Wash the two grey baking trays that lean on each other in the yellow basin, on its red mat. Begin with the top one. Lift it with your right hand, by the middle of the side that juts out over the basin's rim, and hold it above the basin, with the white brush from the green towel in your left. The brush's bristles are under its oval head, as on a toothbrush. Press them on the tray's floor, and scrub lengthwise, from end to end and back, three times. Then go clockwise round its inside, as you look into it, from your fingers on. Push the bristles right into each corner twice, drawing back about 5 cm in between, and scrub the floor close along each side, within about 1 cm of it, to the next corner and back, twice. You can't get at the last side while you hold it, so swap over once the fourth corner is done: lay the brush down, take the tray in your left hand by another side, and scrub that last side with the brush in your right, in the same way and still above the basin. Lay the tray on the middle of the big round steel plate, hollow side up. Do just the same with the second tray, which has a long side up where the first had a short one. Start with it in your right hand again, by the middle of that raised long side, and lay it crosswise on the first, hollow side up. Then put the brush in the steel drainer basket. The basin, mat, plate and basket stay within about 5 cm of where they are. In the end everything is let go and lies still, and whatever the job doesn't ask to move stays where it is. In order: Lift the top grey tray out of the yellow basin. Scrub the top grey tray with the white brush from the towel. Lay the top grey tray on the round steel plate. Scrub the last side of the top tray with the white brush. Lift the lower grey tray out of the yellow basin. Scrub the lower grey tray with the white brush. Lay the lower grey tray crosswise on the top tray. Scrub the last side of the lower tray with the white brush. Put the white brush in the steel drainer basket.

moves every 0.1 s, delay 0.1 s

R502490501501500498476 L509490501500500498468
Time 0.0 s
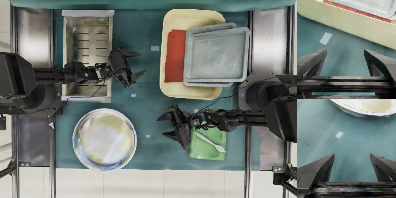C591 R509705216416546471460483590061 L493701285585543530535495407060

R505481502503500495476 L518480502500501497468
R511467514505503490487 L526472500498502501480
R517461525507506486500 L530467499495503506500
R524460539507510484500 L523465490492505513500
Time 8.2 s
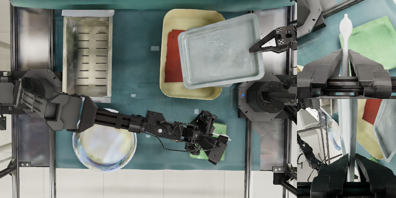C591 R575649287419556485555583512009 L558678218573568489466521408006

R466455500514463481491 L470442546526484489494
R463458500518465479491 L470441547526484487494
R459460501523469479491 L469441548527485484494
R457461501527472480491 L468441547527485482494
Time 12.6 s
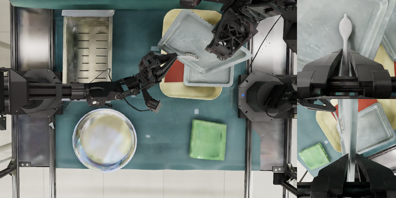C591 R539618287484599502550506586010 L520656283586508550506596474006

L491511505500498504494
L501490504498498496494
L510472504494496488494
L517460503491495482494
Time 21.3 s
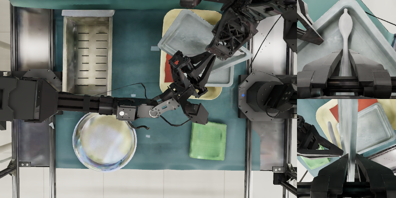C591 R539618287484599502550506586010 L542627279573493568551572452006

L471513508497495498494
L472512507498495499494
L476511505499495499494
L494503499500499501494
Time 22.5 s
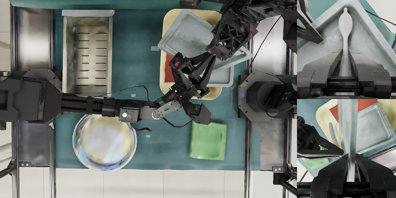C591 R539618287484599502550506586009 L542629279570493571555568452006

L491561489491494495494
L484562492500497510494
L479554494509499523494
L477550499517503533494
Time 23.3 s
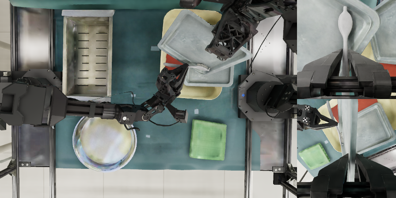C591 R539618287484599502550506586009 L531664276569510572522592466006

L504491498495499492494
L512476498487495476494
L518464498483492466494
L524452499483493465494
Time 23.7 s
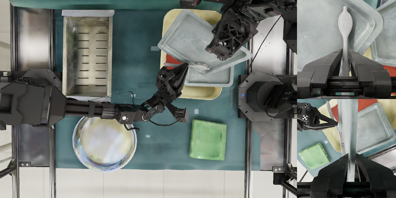C591 R539618287484599502550506586009 L532660277567508574535584459006

L528444500484495468494
L526437502490498478494
L522434504495500487494
L515442505500501494494
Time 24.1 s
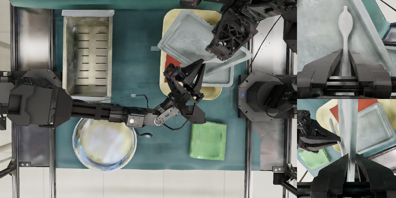C591 R539618287484599502550506586009 L540641277564498577562560450006

L510450504503502496494
L505486498501501498494
L502516491498500500494
L494536490497499501494
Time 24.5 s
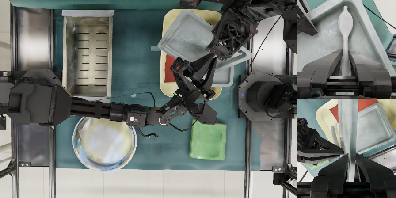C591 R539618287484599502550506586009 L543631279564495577564558450006

L488551490498498503494
L481552493506500515494
L477549495512502526494
L475547498518505535494
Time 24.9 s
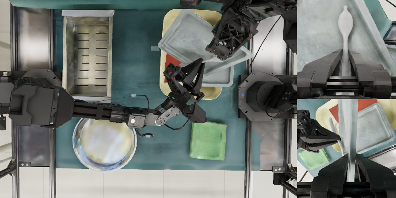C591 R539618287485599503551506586009 L538648277563501578559566452006

L475541500520507537494
L481531500515507530494
L487520500508505521494
L497501499500502504494
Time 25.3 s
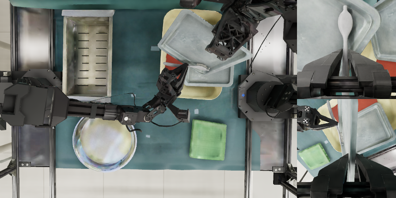C591 R539618287484599502550506586009 L531664277566512575522592466006

L505489497495499492494
L512475497488495476494
L519464496483492466494
L524453498482493465494
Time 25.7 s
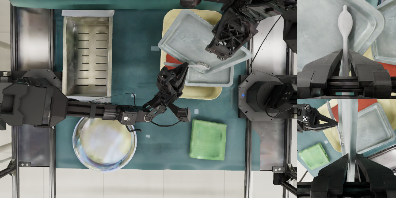C591 R539618287485599502551506586009 L532660277564510576535584459006

L528444500484495468494
L526438501490498479494
L522438503495500488494
L517446504499502494494
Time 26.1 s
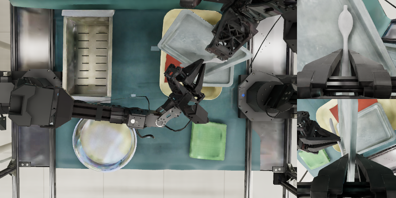C591 R539618287484599502550506586009 L540642277562502578562560450006

L513454504502503496494
L500471496505503503494
L488483489507503509494
L471498491512504523494
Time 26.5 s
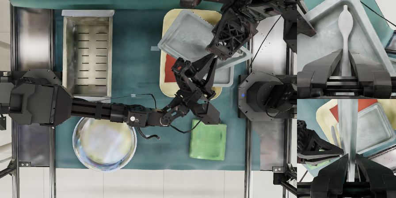C591 R539618287484599502550506586009 L543631278563500577560563451006

L459509495517505534494
L457518500524508546494
L459521505528510552494
L473525504528512553494
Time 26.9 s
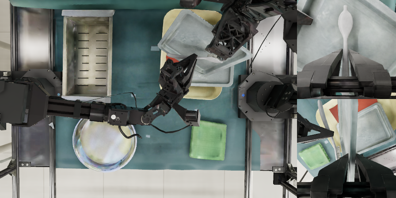C591 R539618287484599502550506586009 L530636278565511575519593469006

L484528506527511552494
L493526504522509544494
L497522501517507536494
L500512498509505520494
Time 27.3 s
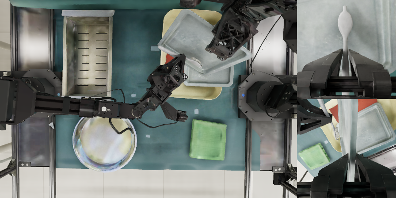C591 R539618287484599502551506586009 L524645281563527573457590503006

L503507498503502508494
L504502498
L504502498
L504500498
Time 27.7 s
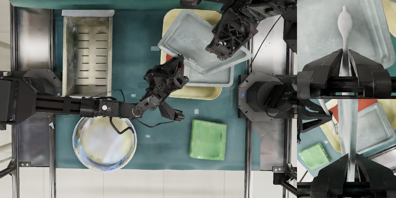C591 R539618287484599502551506586009 L523647281561531573447584509006

L504500498
L503501498
L503501498
L502499499
hold
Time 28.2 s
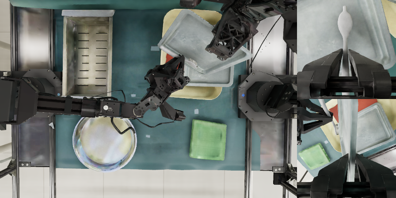C591 R539618287484599502551506586009 L524647280561531573446584509006

hold
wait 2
L501500504502499500494
L502501509503498500494
L503501512504496500494
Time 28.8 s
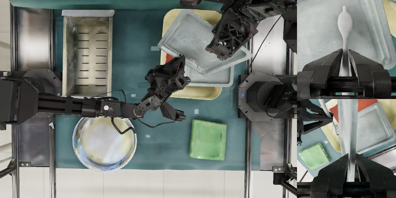C591 R539618287484599502551506586009 L525647281561530573446584510006

L502500513505495500494
L503504505504496500494
L504507497502497499494
L511518490500499499494
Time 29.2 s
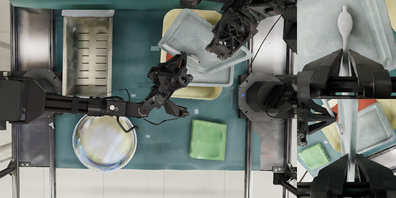C591 R539618287485599503551505586009 L526648283558527577446583512006

L516526487499501500494
L516525489499502501494
L514521492499503500494
L502502501500500499494
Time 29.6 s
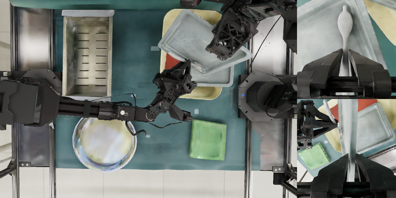C591 R539618287485599502550506586010 L531656279559528576445583512006

L491487508502497499494
L482477514502496500494
L476468519501496499494
L477467519501495498494
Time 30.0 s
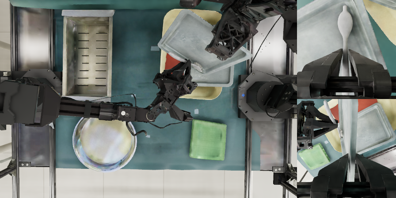C591 R539618287484599502550506586010 L530655279558527577445582513006

L480472516502495498494
L492490505501498499494
L503505497499501500494
L511517491
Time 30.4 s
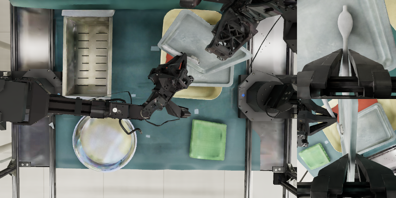C591 R539618287484599502550506586010 L526648282556526579445583512006

L517526487
L516526488499502500494
L514522491499504500494
L499505501501501499494
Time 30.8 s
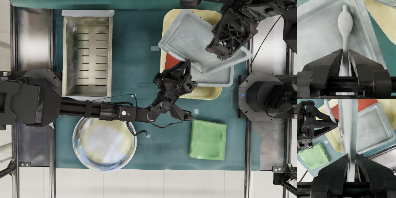C591 R539618287484599502550506586010 L531657279558527577445583512006

L486493510503496499494
L470489519504494501494
L460487524504494503494
L457484527508497511494
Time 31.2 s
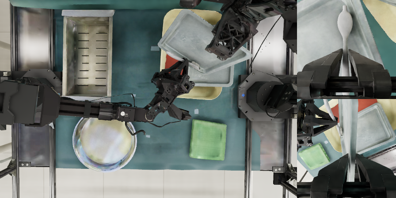C591 R539618287484599502550506586010 L527656281556525579444582514006

L458483529513500518494
L461481526514502523494
L463480525514503524494
L470485519510500519494
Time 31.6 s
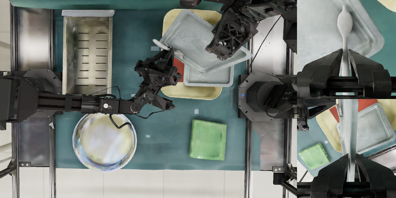C591 R539618287484599502550506586010 L515651288552526581428564526006

L476489514507498513494
L492499504502499503494
L504506497497500494494
L514511490491498483494
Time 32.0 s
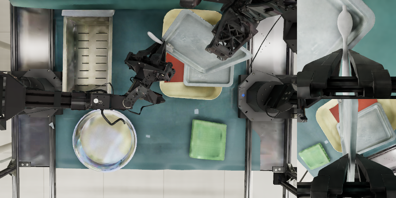C591 R539618287484599502550506586010 L510648292549526583421553530006

L521517485488496477494
L528517480488496478494
L532517477491497481494
L535512477495498488494
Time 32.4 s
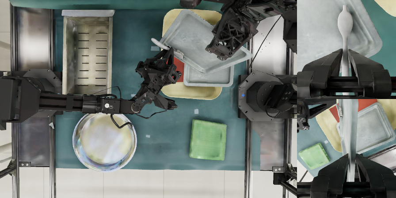C591 R539618287485599502551506586010 L518653287552525582437575517006

L537510478498500493494
L531506484499501497494
L524504489498503498494
L504497499499500498494
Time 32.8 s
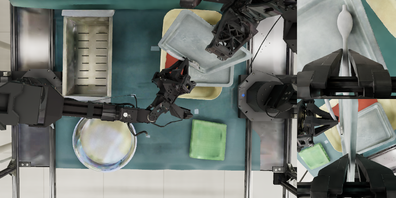C591 R539618287485599502550506586010 L529656280554523581443581515006

L489492507500497498494
L474490514501496499494
L463489520501496501494
L459485525506499509494
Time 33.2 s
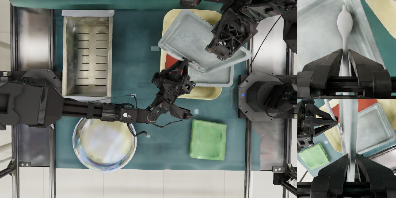C591 R539618287484599502550506586010 L527656281553523581443581514006

L458481528511501517494
L461479526514503522494
L464480524514503524494
L471485517511501519494
